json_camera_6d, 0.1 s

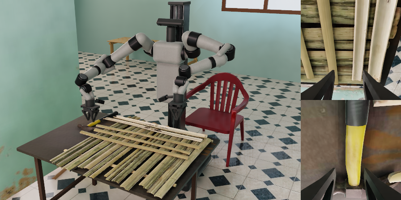R -361 118 1968, -1 94 33, 84 19 -52, 39. L 148 90 1732, 0 94 34, 47 -30 83, 39. Camera 831, 0 -94 -34
{"right": {"position": [-0.361, 0.118, 1.968], "rotation": [0.548, -0.272, 0.791, 0.836, 0.188, -0.515], "gripper": 0.039}, "left": {"position": [0.148, 0.090, 1.732], "rotation": [-0.882, -0.158, 0.443, 0.471, -0.298, 0.830], "gripper": 0.039}}

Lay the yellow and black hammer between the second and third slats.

{"right": {"position": [-0.355, 0.142, 1.977], "rotation": [0.544, -0.286, 0.789, 0.839, 0.174, -0.516], "gripper": 0.039}, "left": {"position": [0.148, 0.090, 1.732], "rotation": [-0.882, -0.157, 0.444, 0.471, -0.298, 0.830], "gripper": 0.040}}
